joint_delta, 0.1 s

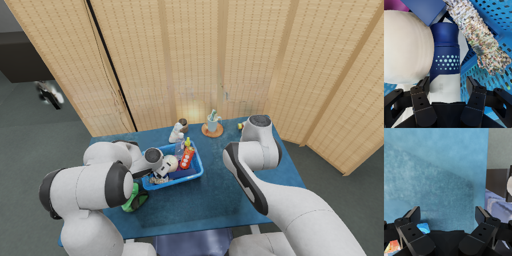R joints 0 -41 0 -153 -1 113 45, 333 -250 315, 3 -1 -100, -100 -1 -3, 85. L joints 2 9 -3 -146 66 169 19, 493 205 90, 34 16 -93, -75 64 -17, 57. Camera -83 -13 1096, 66 -2 -76, -6 -100 -3

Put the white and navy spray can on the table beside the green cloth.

L498515502518503496500460
